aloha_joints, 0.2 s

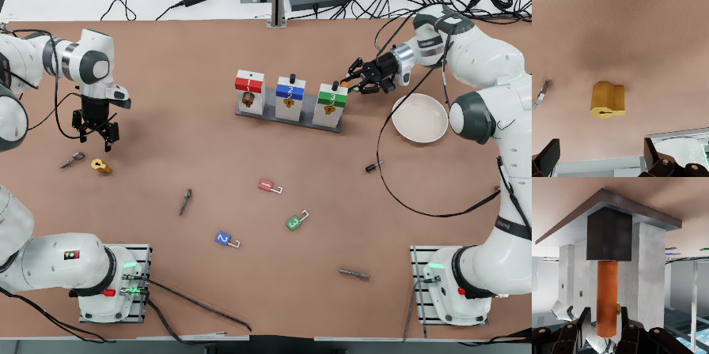R joints 11 61 -12 -72 77 74 41, 589 -225 122, -43 89 -14, -90 -43 -1, 36. L joints 8 23 -7 -119 18 96 12, 377 602 108, -66 26 -70, -37 -93 0, 89. Camera -43 32 1043, 32 2 -95, 0 -100 -2
[0.144, 0.394, -0.127, -2.074, 0.313, 1.674, 0.205, 1.00, 0.192, 1.062, -0.214, -1.253, 1.348, 1.287, 0.715, 0.40]

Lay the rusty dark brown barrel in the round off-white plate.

[0.144, 0.394, -0.127, -2.074, 0.313, 1.674, 0.205, 1.00, 0.192, 1.047, -0.216, -1.268, 1.343, 1.288, 0.716, 0.41]
